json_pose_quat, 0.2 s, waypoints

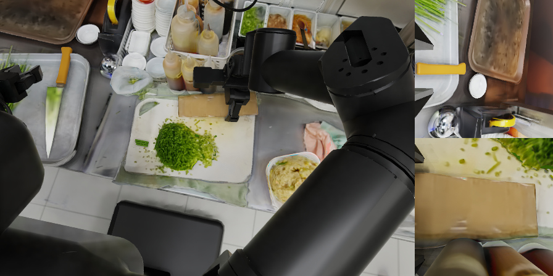R 453 -190 18, -5 20 -98, 97 24 0, 100. L 379 322 159, 78 13 -61, 17 -99 1, 47. Camera 111 -201 753, 29 6 -95, 20 -98 0
{"right": {"position": [0.453, -0.190, 0.018], "rotation": [0.082, -0.613, -0.784, -0.064], "gripper": 0.100}, "left": {"position": [0.379, 0.322, 0.159], "rotation": [0.033, -0.894, -0.078, -0.440], "gripper": 0.047}}

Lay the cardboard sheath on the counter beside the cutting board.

{"right": {"rotation": [0.082, -0.612, -0.784, -0.063]}, "left": {"rotation": [0.034, -0.894, -0.077, -0.439], "gripper": 0.048}}
